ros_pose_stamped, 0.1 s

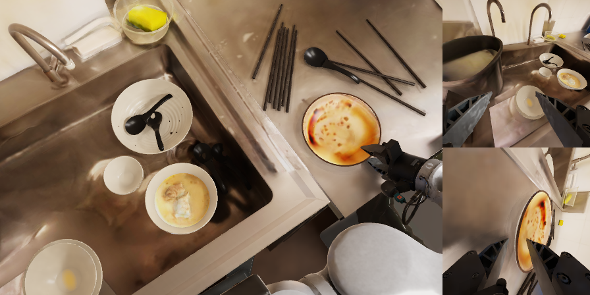R 177 -448 175, 74 17 -65, 63 14 76, 30. L 249 405 327, 75 -29 -60, -37 -93 -1, 78. Camera 87 -9 1111, 28 -16 -95, -51 -86 0
right_pose: {position: {x: 0.1767, y: -0.4483, z: 0.1752}, orientation: {x: 0.567, y: 0.708, z: 0.331, w: 0.261}}
right_gripper: {position: 0.0300}
left_pose: {position: {x: 0.2488, y: 0.4047, z: 0.3271}, orientation: {x: 0.879, y: -0.167, z: 0.439, w: 0.081}}
left_gripper: {position: 0.0784}

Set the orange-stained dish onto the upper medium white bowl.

right_pose: {position: {x: 0.1774, y: -0.4485, z: 0.1752}, orientation: {x: 0.564, y: 0.710, z: 0.331, w: 0.260}}
right_gripper: {position: 0.0000}
